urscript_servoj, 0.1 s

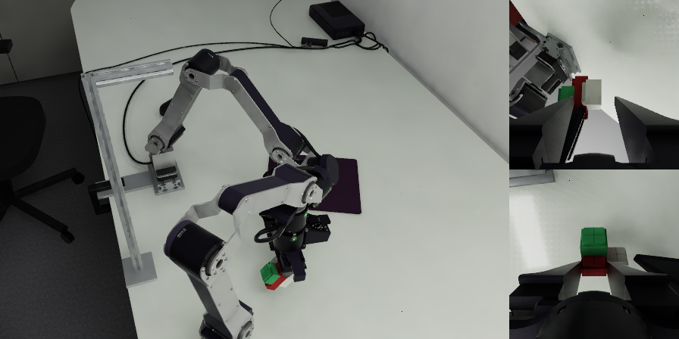R joints 34 78 48 -60 -2 40, 165 -170 112, -3 3 -100, 10 100 2, 31. L joints -46 119 70 -18 56 18, 184 -109 94, -44 -74 -51, 80 -7 -60, 46. Camera -88 -726 955, 24 69 -68, 95 -32 0
servoj([0.5887, 1.3599, 0.8354, -1.0511, -0.0394, 0.6955]) # right
rq_move(165) # right
servoj([-0.8041, 2.0707, 1.2169, -0.3072, 0.9836, 0.3221]) # left
rq_move(121) # left

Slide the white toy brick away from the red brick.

servoj([0.5879, 1.3591, 0.8354, -1.0522, -0.0394, 0.6970]) # right
rq_move(255) # right
servoj([-0.8041, 2.0707, 1.2170, -0.3072, 0.9820, 0.3244]) # left
rq_move(123) # left
